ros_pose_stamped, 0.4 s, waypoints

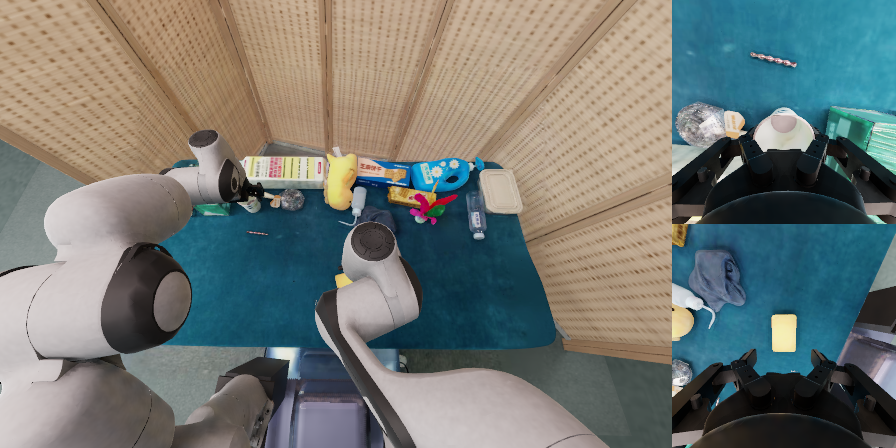R 374 -44 163, 0 0 -100, -94 -34 0, 85. L 630 358 59, 0 0 -100, -19 98 0, 69. Camera 253 2 853, 37 3 -93, 9 -100 0
right_pose: {position: {x: 0.3741, y: -0.0444, z: 0.1633}, orientation: {x: -0.820, y: 0.573, z: 0.000, w: 0.003}}
right_gripper: {position: 0.0848}
left_pose: {position: {x: 0.6302, y: 0.3577, z: 0.0594}, orientation: {x: -0.095, y: 0.995, z: -0.001, w: 0.002}}
left_gripper: {position: 0.0690}

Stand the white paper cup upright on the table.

right_pose: {position: {x: 0.3738, y: -0.0453, z: 0.1643}, orientation: {x: -0.820, y: 0.573, z: 0.002, w: 0.003}}
right_gripper: {position: 0.0849}
left_pose: {position: {x: 0.6302, y: 0.3577, z: 0.1094}, orientation: {x: -0.094, y: 0.996, z: -0.001, w: -0.001}}
